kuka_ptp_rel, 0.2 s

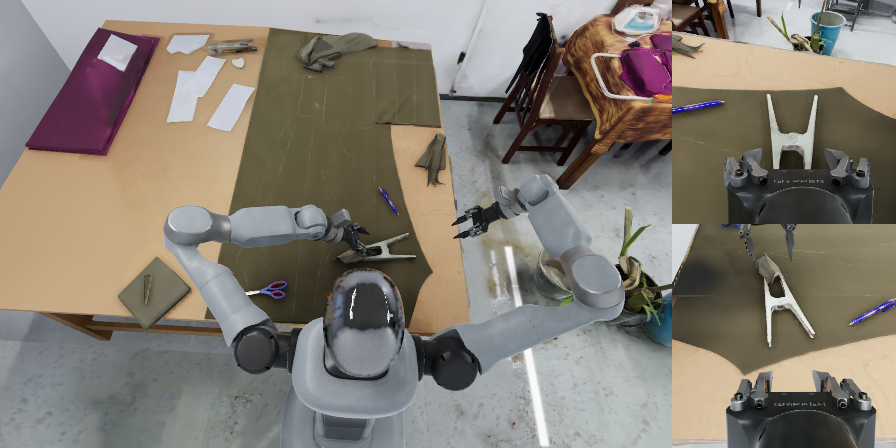R joints -114 -32 58 76 61 9 -76, 469 -340 152, 0 59 -81, 100 0 0, 48. L joints 140 47 -88 -111 -89 23 9, 437 -60 92, 18 -68 -71, -97 -26 1, 78. Camera -182 39 1267, 51 2 -86, 5 -100 1

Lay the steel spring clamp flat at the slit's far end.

R: GRIP(48.2)
L: PTP_REL {A1 -2.66, A2 -2.69, A3 -0.01, A4 -1.40, A5 0.00, A6 1.73, A7 2.12}
L: GRIP(78.0)
